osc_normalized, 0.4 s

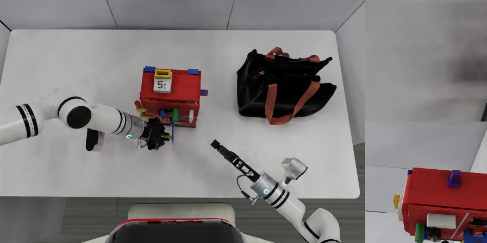R 270 -101 140, 66 75 1, 12 -10 -99, 17. L 304 44 90, 0 -50 -87, 100 -2 1, 9. Camera 147 -11 866, 25 0 -97, -1 -100 0

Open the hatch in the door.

[0.000, 0.000, 0.000, 0.000, 0.000, 0.000, 0.46, 0.013, 0.033, 0.000, -0.003, -0.003, -0.166, 0.82]
